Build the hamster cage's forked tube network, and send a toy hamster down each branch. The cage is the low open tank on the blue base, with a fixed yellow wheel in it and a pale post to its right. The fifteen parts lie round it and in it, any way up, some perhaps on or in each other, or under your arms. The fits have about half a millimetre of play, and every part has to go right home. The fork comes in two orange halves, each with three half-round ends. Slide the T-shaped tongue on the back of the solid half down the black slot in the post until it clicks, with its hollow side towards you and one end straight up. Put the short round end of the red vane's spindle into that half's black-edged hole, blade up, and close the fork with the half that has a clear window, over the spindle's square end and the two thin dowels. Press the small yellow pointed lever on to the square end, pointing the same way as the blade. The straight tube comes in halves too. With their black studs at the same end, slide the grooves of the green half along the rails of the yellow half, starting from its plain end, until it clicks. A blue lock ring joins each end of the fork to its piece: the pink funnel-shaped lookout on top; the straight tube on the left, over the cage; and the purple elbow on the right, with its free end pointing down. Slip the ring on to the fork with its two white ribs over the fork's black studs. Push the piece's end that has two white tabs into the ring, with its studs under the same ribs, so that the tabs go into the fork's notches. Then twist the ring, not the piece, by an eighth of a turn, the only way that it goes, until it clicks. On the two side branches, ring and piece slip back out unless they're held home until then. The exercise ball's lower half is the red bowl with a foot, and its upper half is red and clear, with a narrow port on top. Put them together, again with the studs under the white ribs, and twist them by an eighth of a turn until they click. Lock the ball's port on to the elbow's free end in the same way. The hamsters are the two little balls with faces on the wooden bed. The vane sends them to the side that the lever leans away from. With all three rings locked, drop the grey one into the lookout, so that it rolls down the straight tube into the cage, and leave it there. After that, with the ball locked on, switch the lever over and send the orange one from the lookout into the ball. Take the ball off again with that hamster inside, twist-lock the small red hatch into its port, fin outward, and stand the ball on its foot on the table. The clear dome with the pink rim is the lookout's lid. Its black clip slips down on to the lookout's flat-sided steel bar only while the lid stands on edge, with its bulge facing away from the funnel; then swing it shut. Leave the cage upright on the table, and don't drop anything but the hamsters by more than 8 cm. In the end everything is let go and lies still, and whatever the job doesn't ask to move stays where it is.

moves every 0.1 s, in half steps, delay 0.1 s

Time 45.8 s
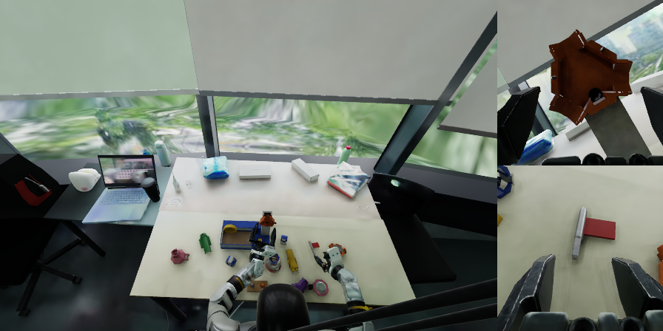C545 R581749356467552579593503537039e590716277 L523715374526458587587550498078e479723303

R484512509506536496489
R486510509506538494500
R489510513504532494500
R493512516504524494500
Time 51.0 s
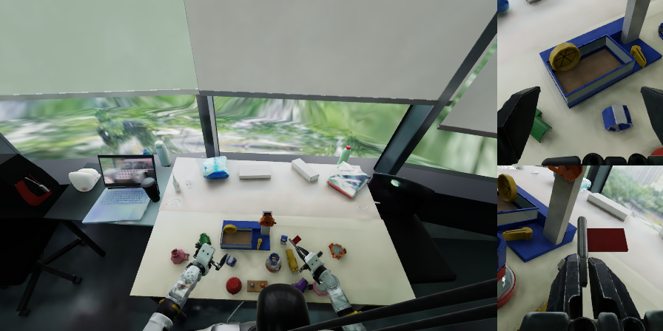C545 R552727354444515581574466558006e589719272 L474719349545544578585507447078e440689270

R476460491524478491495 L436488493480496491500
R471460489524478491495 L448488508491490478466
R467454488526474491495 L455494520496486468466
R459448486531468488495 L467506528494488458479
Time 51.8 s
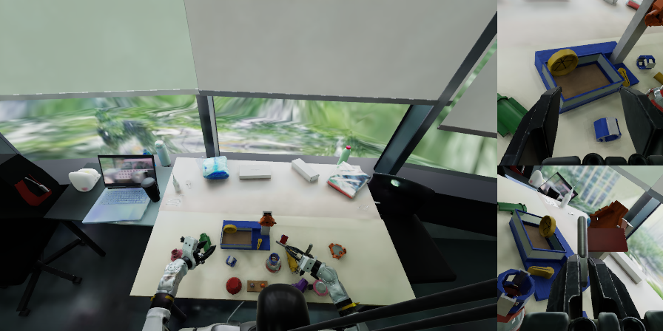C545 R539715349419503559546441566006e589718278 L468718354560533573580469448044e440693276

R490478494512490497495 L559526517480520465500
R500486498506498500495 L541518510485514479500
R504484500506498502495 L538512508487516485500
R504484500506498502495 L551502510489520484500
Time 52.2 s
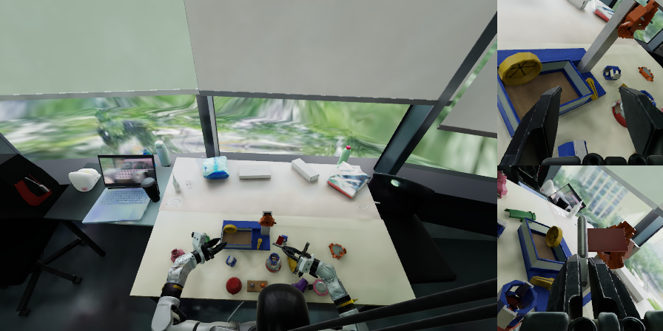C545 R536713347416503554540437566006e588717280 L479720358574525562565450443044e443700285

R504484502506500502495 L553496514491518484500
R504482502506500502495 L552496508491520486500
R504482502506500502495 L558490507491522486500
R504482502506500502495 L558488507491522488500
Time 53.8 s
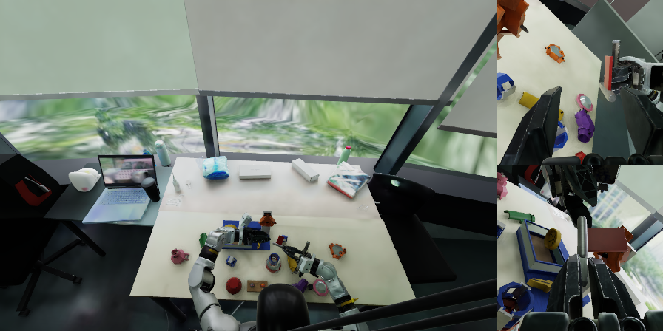C545 R536712347415502553539435565006e588717281 L524707355598518504515433427044e464697313

R502496502 L514484497500506500500
L512486497498506500500
L512486497498506500500
L512486497
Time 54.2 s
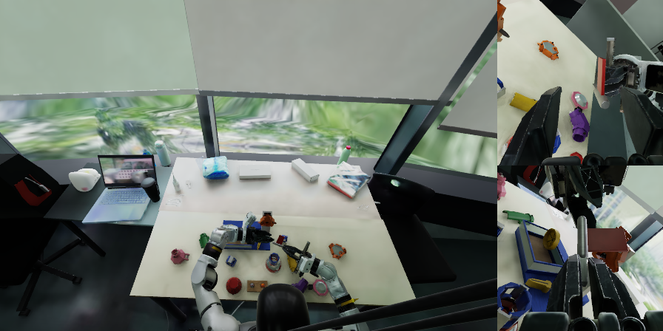C545 R536712347415501553540435565006e588717281 L527706354598519499512433427044e467696315

L512486499500504500500
L508486500
L502488502
L498490502
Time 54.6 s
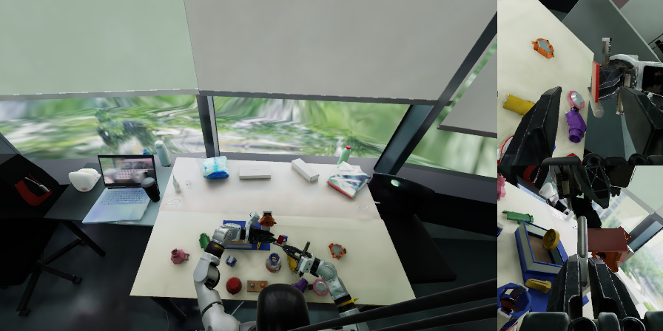C545 R536712347415501553540435565006e588717281 L530705353598520496511433427044e468695316

L498490504
L498490504
L498490504
L498490504
L498490504
L498490504
L498488504
L498490504
L498492502
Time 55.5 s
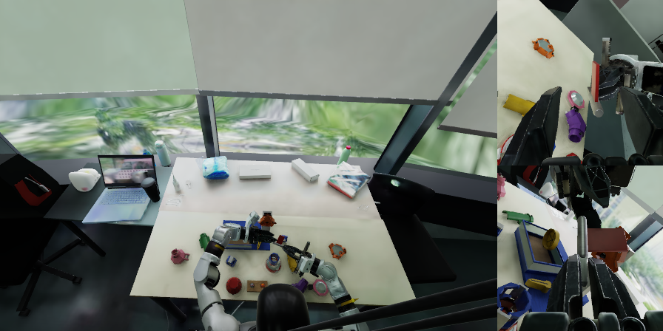C545 R536712347415501553540435565006e588717281 L529705353598520496511433427044e468695316

L498492502
L500492502
L498492502
L498492502
L500492502
L498492502
L498492502
L500492502
L498492502
L498492502
L498492502
L500492502
L498492502
L500494502
L514496499502496502472
L526498499502492504472
L536496494502494502485
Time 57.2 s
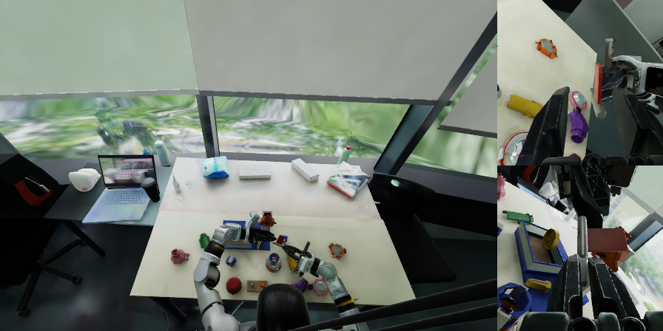C545 R536712347415501553540435565006e588717281 L530705354597522498514434426025e469695316

L536496496
L524496497500498500500
L518498499
L518496499
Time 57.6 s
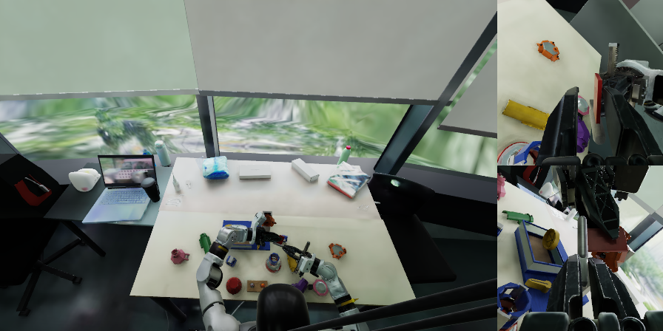C545 R536712347415501553540435565006e588717281 L536706353597524500517435426016e470696317

L520498499
L514496501
L514494503
L516494503
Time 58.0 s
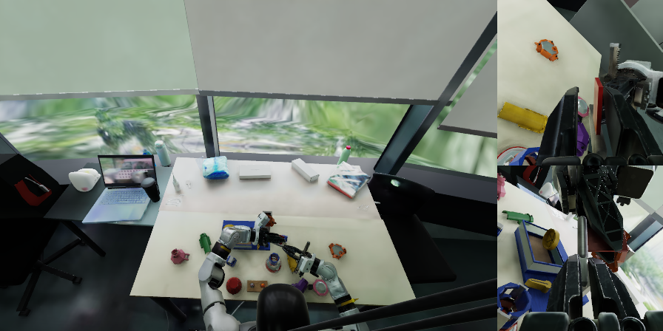C545 R536712347415501553540435565006e588717281 L539707353597525500517434427016e472697317

L514494503
L508494502502498496483
L504492502502498496483
L502492502
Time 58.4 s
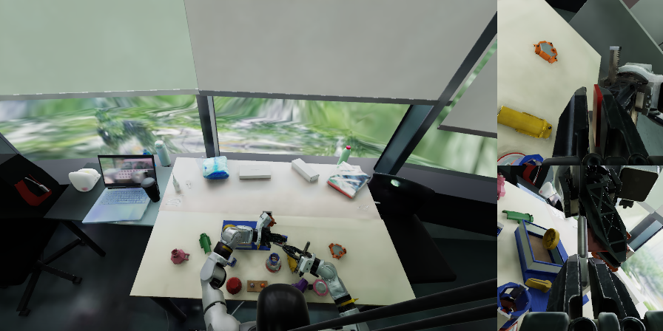C545 R536712347415501553540435565006e588717281 L540707353597524500516434426004e473697317

L500494504
L500494504
L500494504
L500494504
L502494504
L500494502
L500494502
L500494502
L500496502
L500496502
L500496502
L500496502
L500496502
L500496502
L500496502
L500496502
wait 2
R500500498500500500514
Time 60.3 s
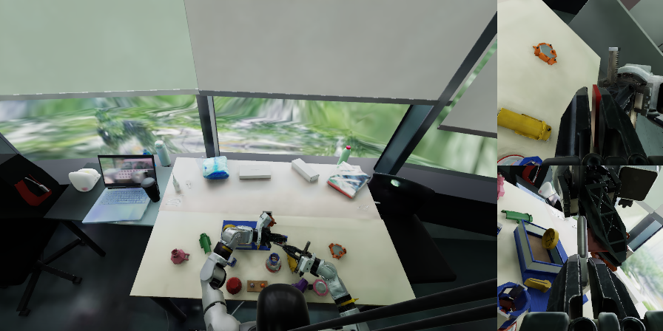C545 R537712348416501554540435565005e588717281 L541707353597523500516434426003e473698317

R500500498500500500512
R500502498498500500507
R502506502 L500506496
R502506502 L500506496
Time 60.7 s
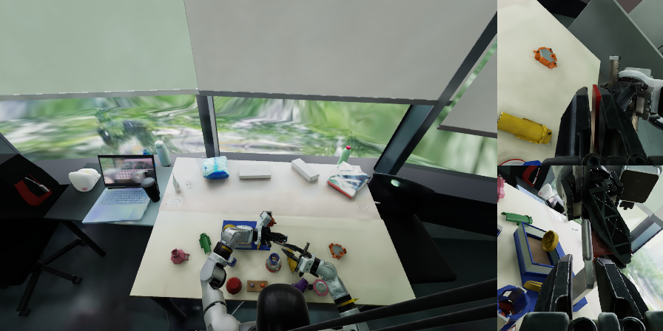C545 R536711347415500553540435564016e588717281 L541706353598522501516435426003e473698317

R504506502 L500504496
R504506502 L500504496
R504506502 L500504496
R514508495 L500504496
R524508491 L500504496
R525504487 L500502498
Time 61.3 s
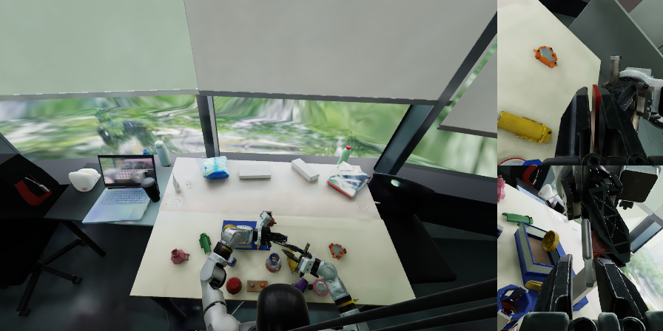C545 R537711347415500553541435565016e589717280 L541706353597522501516435426003e473698317

R518502493 L500502498
R516500495
R516500493
R520502493
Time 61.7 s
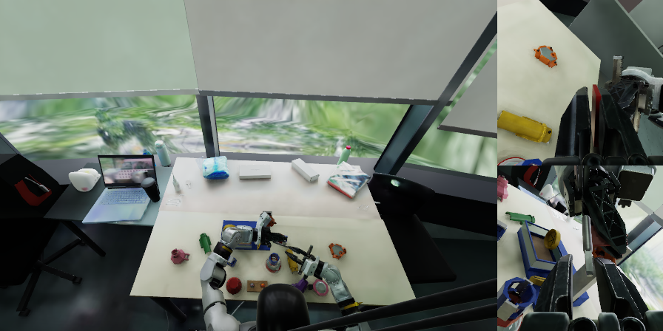C545 R539711345415500553540436565016e590716278 L541706353597523501516435426003e473698317

R520502493
R520500493
R516502495
R512502499
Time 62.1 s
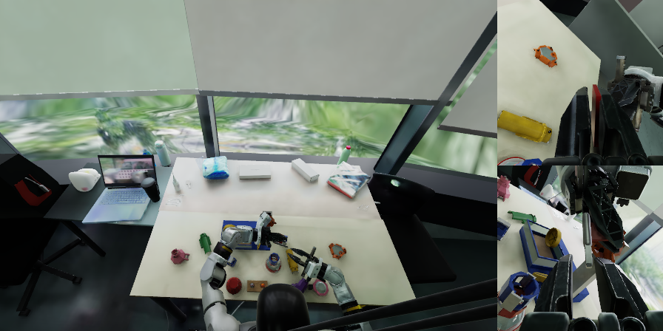C545 R542711343415500553540435565016e591716276 L541706353597523501516435426003e473698317

R508502502
R508504504
R508504504
R506504504
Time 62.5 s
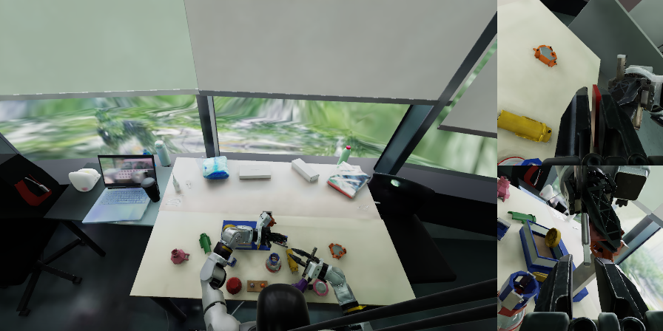C545 R542711343415500553540435565016e591716276 L541706353597523501516435426003e473698317

R506504504
R506504502
R506502502
R506502502
R506502504
R506504504
R506504502
R506504502
R504502502
R504502502
R506504504
R506504504
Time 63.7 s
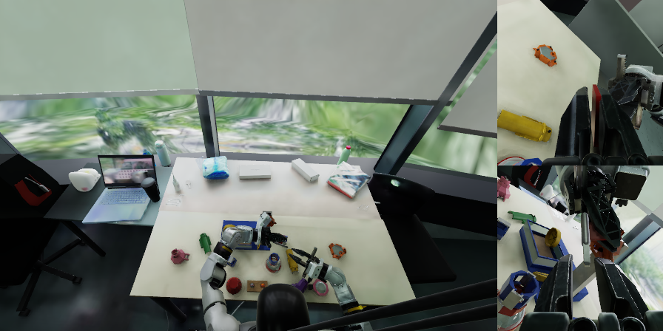C545 R542711343415500553540435565016e591716276 L541706353597523501516435426003e473698317

R506504504
R504502502
R504502502
R504502502
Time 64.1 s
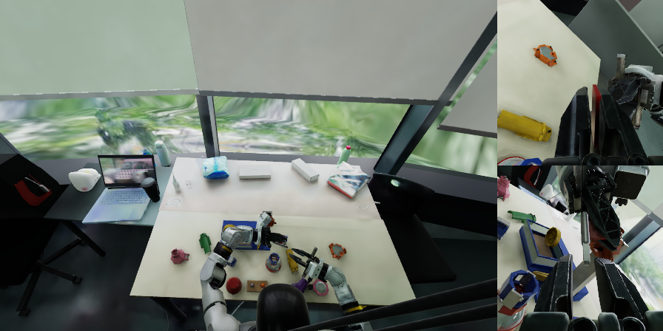C545 R542711343415500553540435565016e591716276 L541706353597523501516435426003e473698317

R506504504
R506504504
R506504504
R506504504
R498504500490498502528 L475498485502502496498
R492502496480494505528 L449498470502504490498
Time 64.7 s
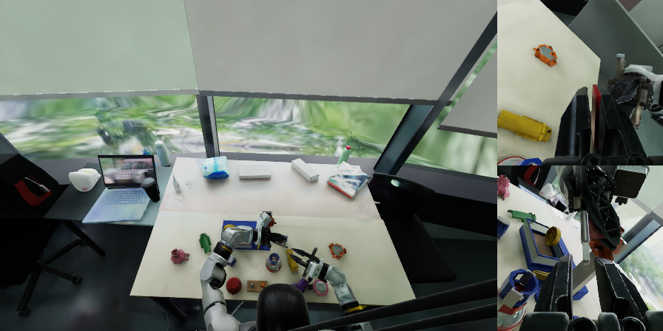C545 R543711343415500553541436565022e591715276 L540707353597523501516435426003e472698316

R486502495474492507516 L436490461503506484498
R482504493472490507500 L440480455505508480498
R482506493470492507500 L440476457507508478498
R482506493470492507500 L440476459507506478498
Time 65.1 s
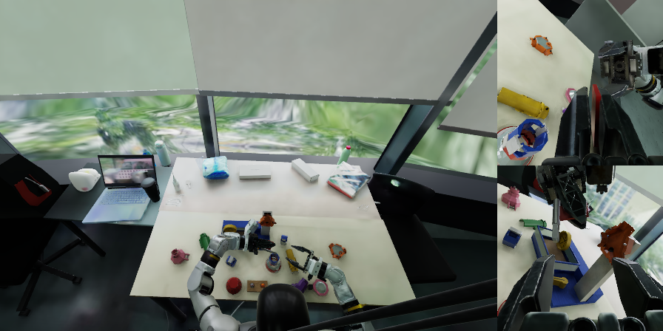C545 R540711342413503549540447575043e592714276 L528708347599517499511434426003e462702310

R482506491470492507500 L438478459507506478498
R484506491470490507500 L436480459507506478498
R484506491472490507500 L436480461507506480498
R482506491468490510500 L461480476505504486498
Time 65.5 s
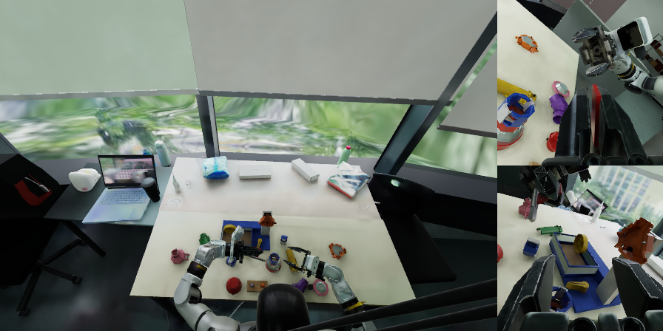C545 R537711340410507543538463585043e592713278 L516707339600506496501434425003e453703302

R477506489462488510500 L484484491504502492498
R475506489458488510500 L498490500
R475506487456486510500 L498494502
R475508485457486512500 L498494502
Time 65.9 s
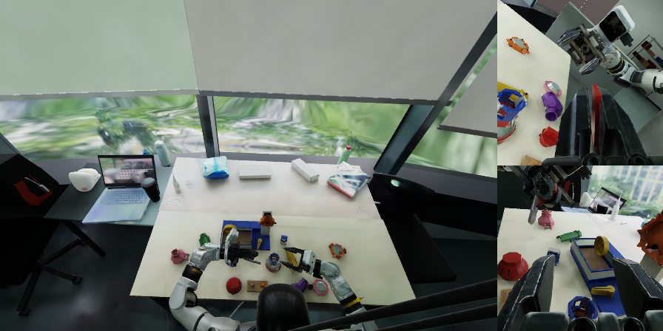C545 R533711338407509535533484593043e592711281 L513705337600502494497435424003e451703299

R475506485457486512500 L498494502
R475506487457488512500 L498496504
R475506487457488512500 L496496504
R475506487457488512500 L496496504
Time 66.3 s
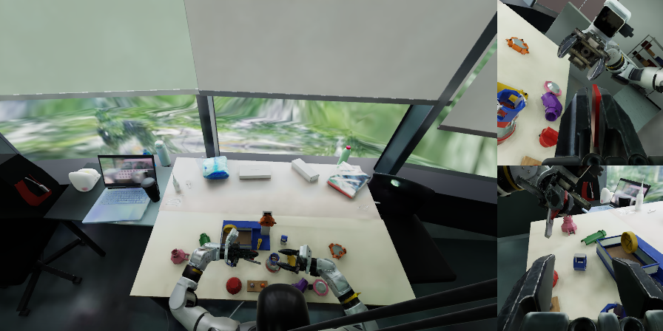C545 R529711336404509525526509596043e592710284 L513705337600502494497435424003e451703299

R475506489459486512500 L496496504
R475504489459486512500 L496496504
R477504489457488512500 L496496504
R486504493470492507500 L498496504
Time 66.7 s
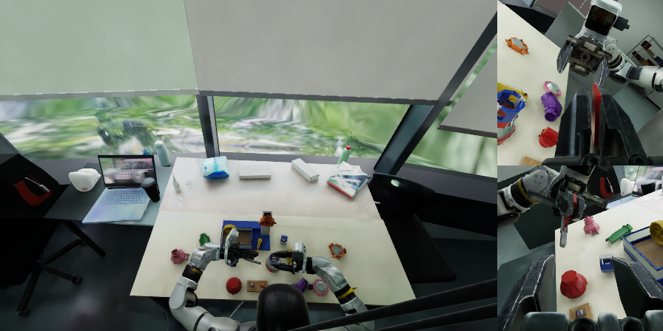C545 R524711334401506515516534593043e590710288 L513705337600502494496436424003e451703299

R486504495474494507500
R486504495476494507500
R484502495472492507500
R486502495472492507500
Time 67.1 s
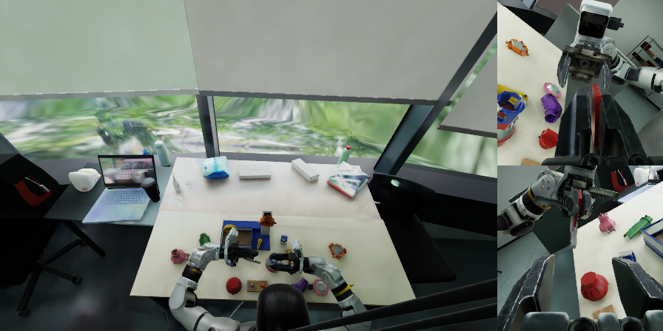C545 R522711332400503509509549587043e589711290 L513704337600501494496436424003e451703299

R486500495474492507500
R486502495474492507500
R490500496480494505500
R494502500488498503500
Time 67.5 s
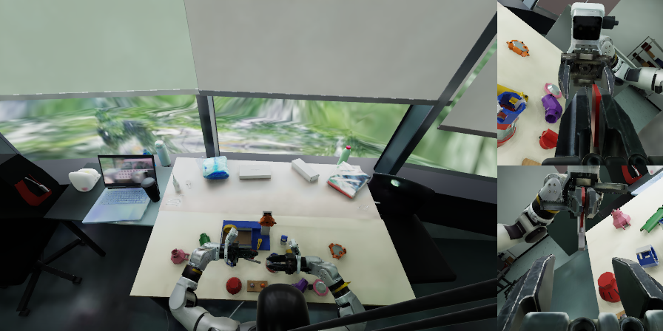C545 R519710331400500504503561579043e587711292 L512704337600501495497436424003e451703299

hold
hold
hold
hold
hold
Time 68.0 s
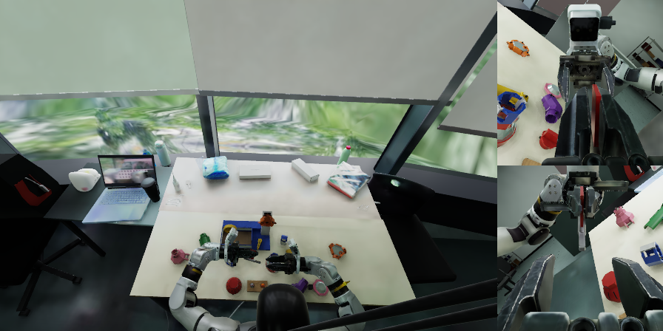C545 R519711331400499503502564577043e587712292 L512704337600501495497436424003e451703299

hold
hold
R488498501502500500475
R476496503502502498475
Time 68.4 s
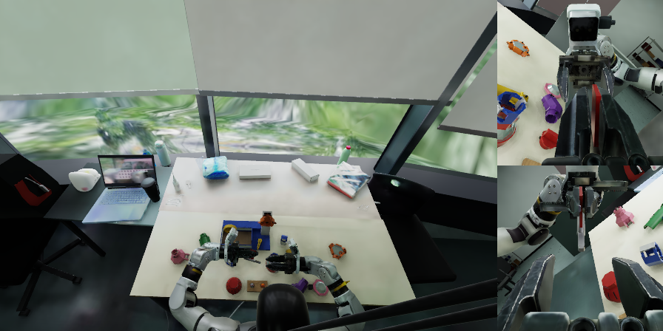C545 R518711331400499503502564577038e586712293 L512704337600501495497436424003e451703299

R468496504502502498487
R470498499
R480500499
R484500499
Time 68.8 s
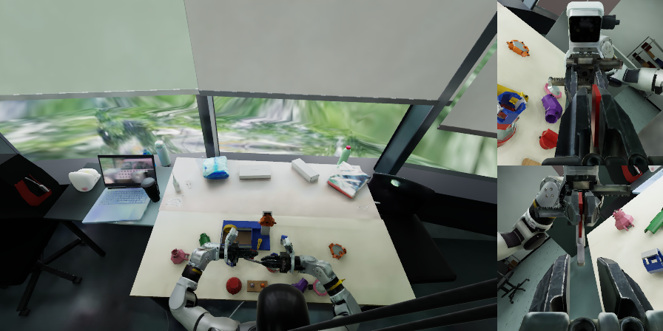C545 R514710332400500505504564577020e584713295 L512704337600501495497436424003e451703299

R484500499
R482500499
R486500499
R486500499
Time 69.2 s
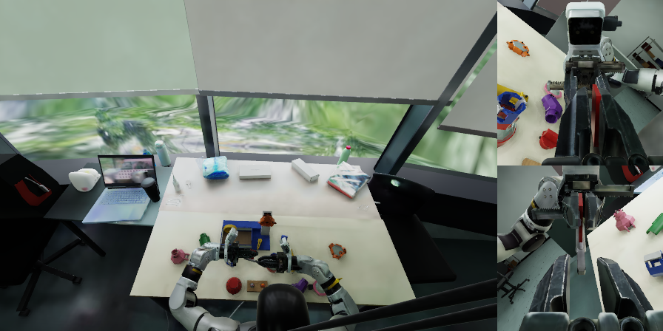C545 R511710332400500504503564577020e582714296 L512704337600501495497436424003e451703299

R486500499
R490500498
R494500498500500500480
R498500500500500500480
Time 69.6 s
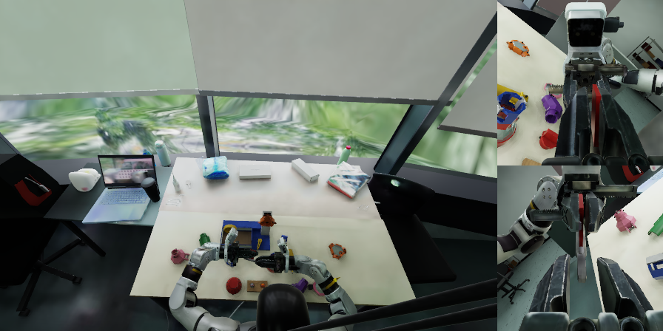C545 R509710332400500504504564577014e581714296 L512704337600501495497436424003e451703299

R498498500500500500493
R498500500502500500495
R498500500500500500495
R498500500502500500495
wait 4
L500500500502500500514
L500500500502500500511
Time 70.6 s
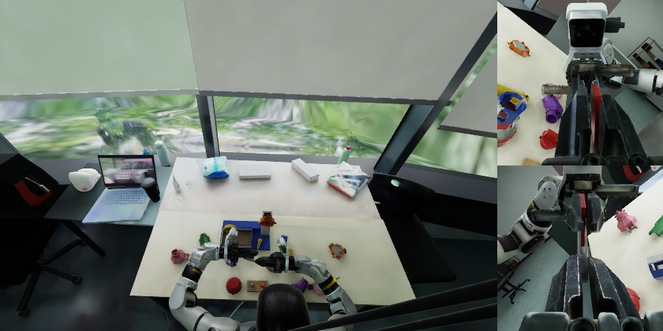C545 R509710332400500504503564577005e581714296 L512704337600501495497436424004e451703299

L500502500500500500507
hold
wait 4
L486502501
L476502501
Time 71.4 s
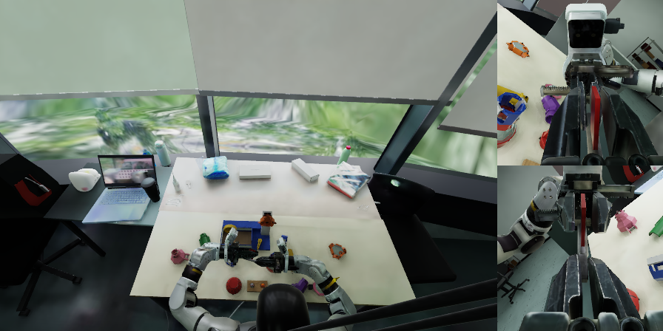C545 R509710332400500504503563577006e581714296 L512704337600500495496436424012e451703299

L472502503
L480500503
L482500503
L482500505
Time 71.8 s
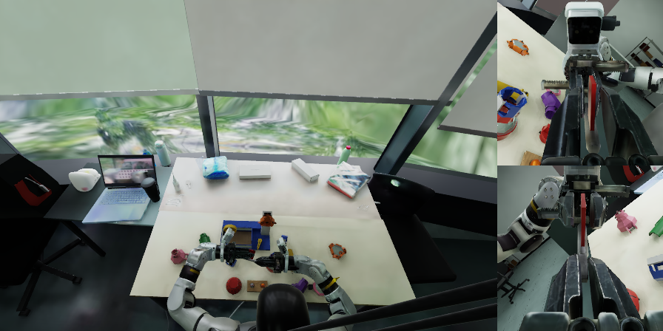C545 R509710332400500504503563577006e581714296 L509704337600500494496435424012e450702298

L480502505
L480502505
L480502503
L484502503
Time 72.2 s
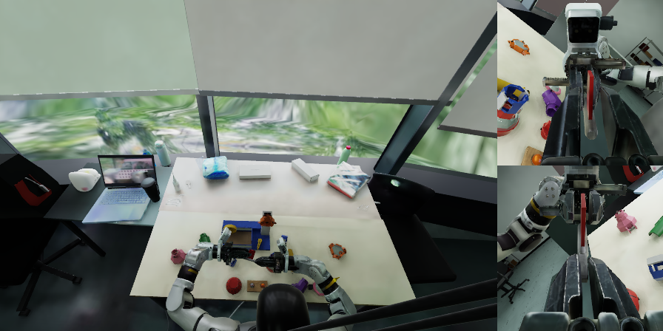C545 R509710332400500504503563577006e581714296 L506704337600500494496436424012e449701298

L490502502
L496502502
L496502502
L496502502
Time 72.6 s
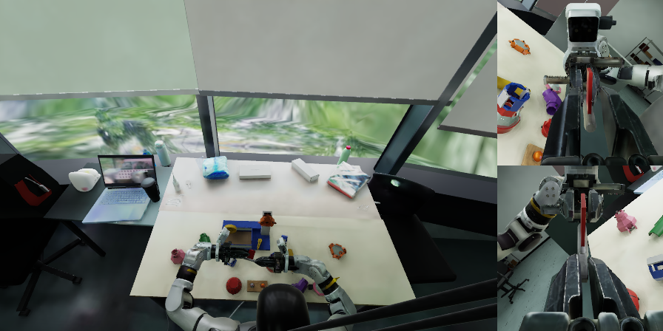C545 R509710332400500504503563577006e581714296 L505704337600500495496436424012e449701297

L496502502
L498502502
L498502502
L498502502
L498502502
L498502502
L498502502
L498502502
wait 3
R504504510500516494495 L484506505507490512500
R509506522501530488495 L468512510511480521500
R513504525503540488495 L460512510515474525500
R513502527504542490495 L462508510517474525500
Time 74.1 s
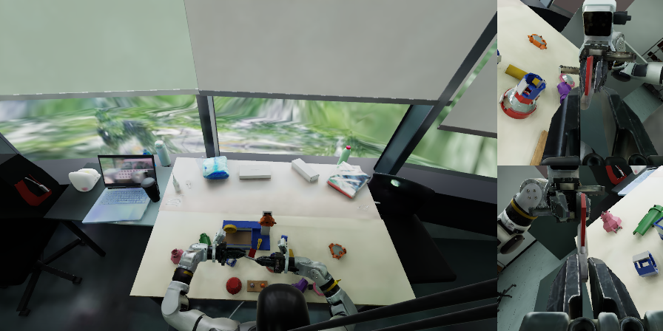C545 R510712334401506516516562577006e582715294 L500707339599510504509438422012e446699294

R513502527505542488495 L462504510517474523500
R511502527505542488495 L463502512517474523500
R511502527503542488495 L463502512517474523500
R513504527503542488495 L463500512519474523500
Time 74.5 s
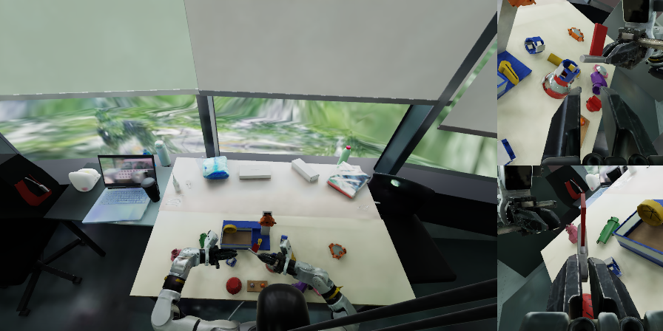C545 R512713339410514541541556572006e583717291 L492711340594527522533448421012e443694287

R513504527503542488495 L463500514519474523500
R513508525503542488495 L463498516519474523500
R513510527503544486495 L463498518519474523500
R513514527503544486495 L461498518519474525500
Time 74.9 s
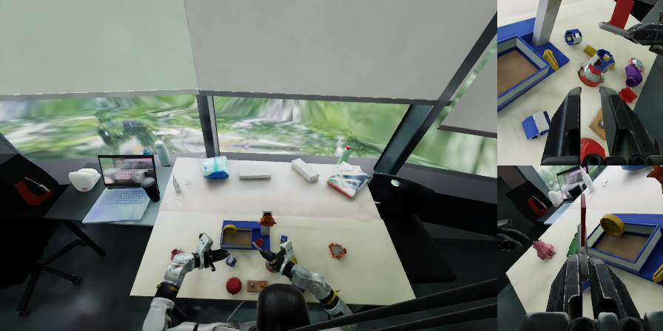C545 R514714345425520563563550559006e580720289 L484714342583539540554461425012e440689280

R513514525503542484495 L461496518521474525500
R515514525503544484495 L459494518521472525500
R515514523503542484495 L459494520523472527500
R513512523505542484495 L457494520523474527500
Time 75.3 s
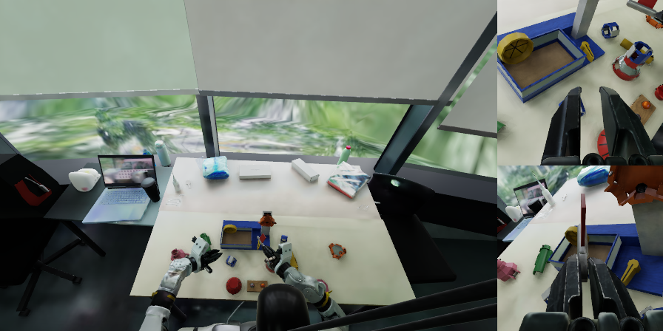C545 R517715350446524581581542541006e575723290 L476716344568547556571477434012e440687274

R513512523505542484495 L455500516519474529500
R511512523503542484495 L453506514517472529500
R511514523503542484495 L468504510511482520500
R511514523503542482495 L484500505506492510500
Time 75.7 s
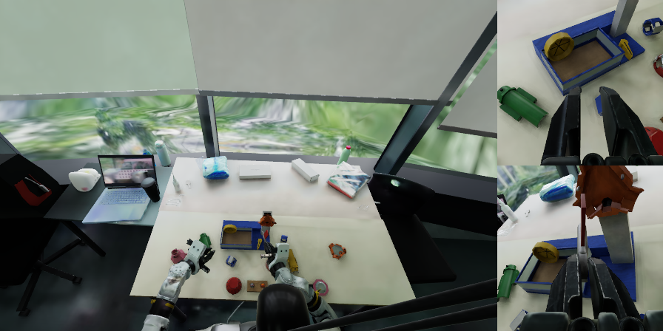C545 R520716355471526592592533519006e568725292 L468717347550550571583496444012e440689270

R509514524503534486495 L494500500
R507510522502524490495
R503508520502516492495 L496502498
R499506512502508494495 L496502498
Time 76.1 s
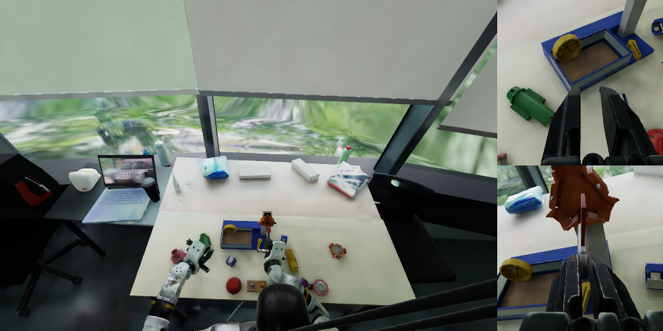C545 R522718360492525596597526501006e562726295 L468717347548550573584499445012e440690269

R494506510 L496502498
R492504510 L496504498
R491500512 L496504498
R493500512 L496504498
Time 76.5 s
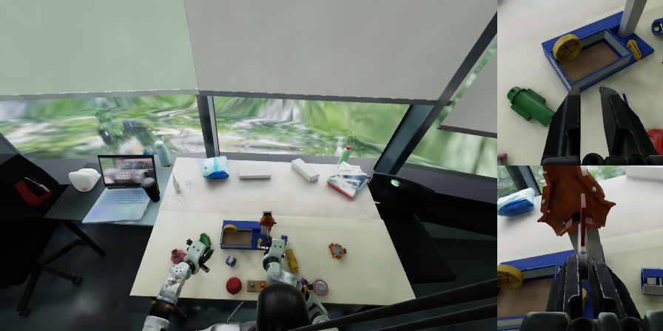C545 R523719363495525597597524498006e561725296 L467717347548550573584499446012e440690269

R492500510 L496504498
R492500504 L496504498
R492500500 L496502498
R492500500
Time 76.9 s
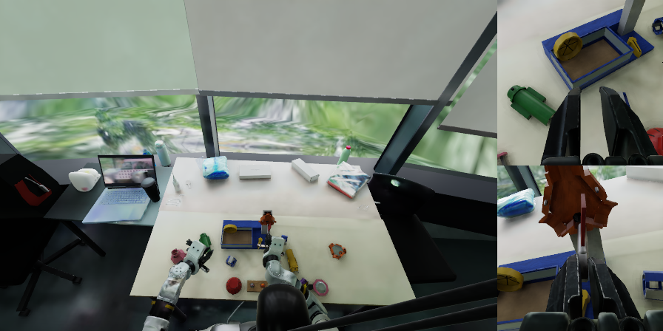C545 R523719364496525597597524498006e560724297 L467717347547550573584499446012e440690269

R492500500
R492500498
R492500498
R492500498
R492500498
R492500498
R492500498
R494500492
R495500486
R497500484
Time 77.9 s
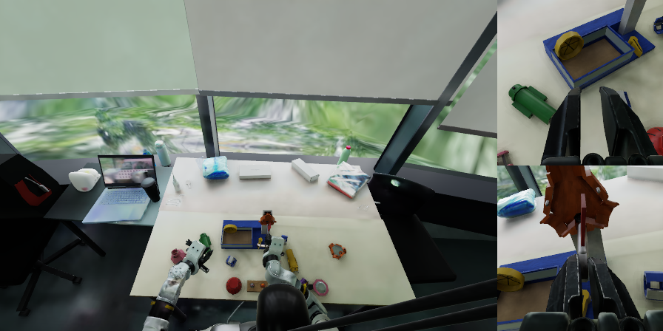C545 R522718364495525597597524499006e560725297 L467717347547550573584499446012e440690269

R499502480
R499504480500500498495
R497504480
R497502486
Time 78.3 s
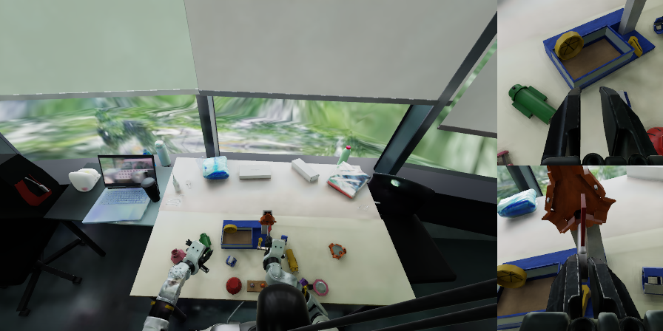C545 R523718361495525597597525499006e561725295 L467717347547550573584499446012e440690269

R496502490
R496504492
R496506494
R496504494
